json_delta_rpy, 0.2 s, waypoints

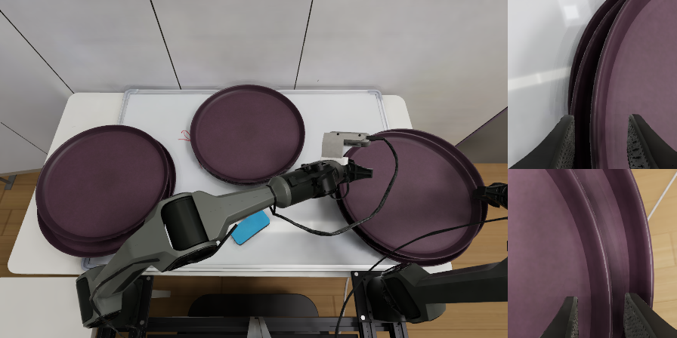R 213 -572 128, 40 9 -91, -16 -97 -17, 25. L 297 -234 120, 44 -48 -76, -29 -88 39, 28. Camera -1 -2 761, 42 -1 -91, -2 -100 0

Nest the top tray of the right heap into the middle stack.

{"right": {"position": {"x": 4.7, "y": 1.1, "z": -9.8}, "rotation": {"roll": -0.8, "pitch": -0.6, "yaw": -0.3}, "grip": 0.26}, "left": {"position": {"x": 3.0, "y": -4.8, "z": -7.3}, "rotation": {"roll": -0.7, "pitch": -0.3, "yaw": -0.3}}}
